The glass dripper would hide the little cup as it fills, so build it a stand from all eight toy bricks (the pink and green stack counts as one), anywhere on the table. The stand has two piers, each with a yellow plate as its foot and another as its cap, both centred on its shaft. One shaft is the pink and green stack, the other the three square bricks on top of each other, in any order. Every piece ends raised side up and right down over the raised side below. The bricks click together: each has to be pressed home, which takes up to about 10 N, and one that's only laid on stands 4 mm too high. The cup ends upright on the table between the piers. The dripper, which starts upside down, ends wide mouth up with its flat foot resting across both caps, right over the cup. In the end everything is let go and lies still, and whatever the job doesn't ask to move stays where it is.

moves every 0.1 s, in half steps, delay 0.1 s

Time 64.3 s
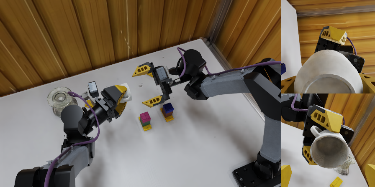C559 R497647335409499459463460584088 L492650338574499567500400498060

R465498500497508497500 L499504502
R467502505497508497500
R471508508495508494500
R471512508493508494500 L499504502
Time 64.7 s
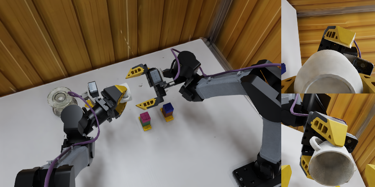C559 R492645333409498458463457582088 L492650338574499567500400498060

R473514507492508493500
R476512505492508493500
R479510507493508494500
R483510510493508494500
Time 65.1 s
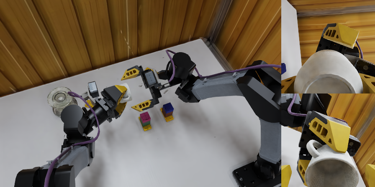C559 R489645331409498458463457582088 L492650338574499567500400498060

R488510511493508494500
R492512514493508494500
R494512513494508492460
R494512513494508492460
